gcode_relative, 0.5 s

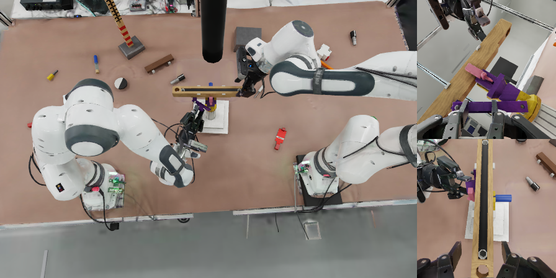R 294 -136 311, -1 41 -91, 100 -1 -2, 60. L 248 30 216, 85 -46 26, -4 -54 -84, 34. Camera -177 11 1164, 29 -1 -96, -6 -100 0

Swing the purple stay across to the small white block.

T1 G91 G1 X57.7 Y-66.2 Z-8.4 A-10.9 B-2.6 C19.1 S60.6
T2 G91 G1 X0.0 Y0.1 Z0.3 A0.0 B0.0 C0.0 S0.0
